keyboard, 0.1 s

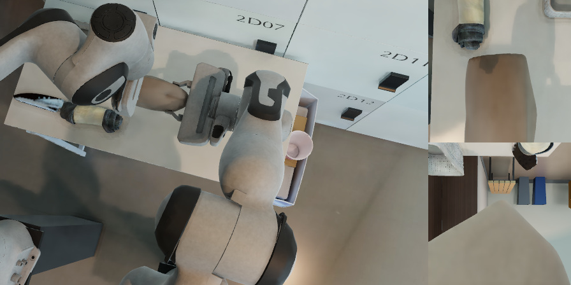R -99 1131 288, -97 0 25, -25 0 -97, 49. L -159 994 303, -1 100 0, 25 0 97, 76. Camera 1346, 0 99 16, 100 0 0

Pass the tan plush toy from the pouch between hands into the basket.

R> s1 x5 L> f11 w1
